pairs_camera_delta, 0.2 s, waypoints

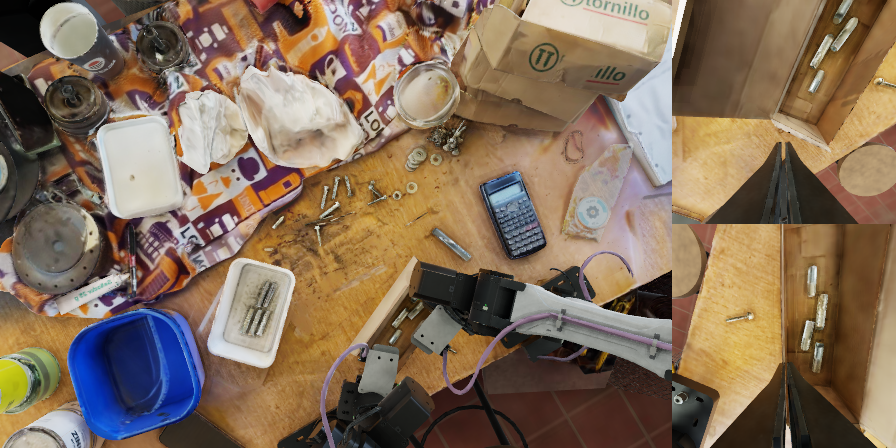R 195 158 889, -11 30 95, -81 -58 9, 2. L 58 277 863, 2 -20 98, 98 18 2, 3. Camera 948, 0 -4 -100

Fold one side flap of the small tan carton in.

R: position x=+0 y=+0 z=+0 rotation rx=+0.1 ry=+0.0 rz=+0.0 grip=-2 | L: position x=+10 y=-13 z=+0 rotation rx=+3.3 ry=+2.5 rz=+0.4 grip=-1
